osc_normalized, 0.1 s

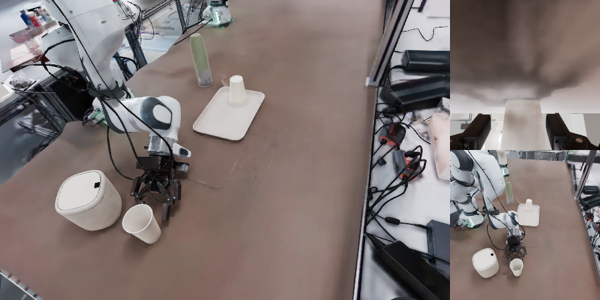R 447 -377 31, 22 -85 -48, 97 25 1, 63. Camera 841 -537 651, -36 56 -75, 90 41 -12

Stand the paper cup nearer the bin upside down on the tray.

[0.007, -0.027, -0.004, 0.000, 0.000, 0.000, -1.00]
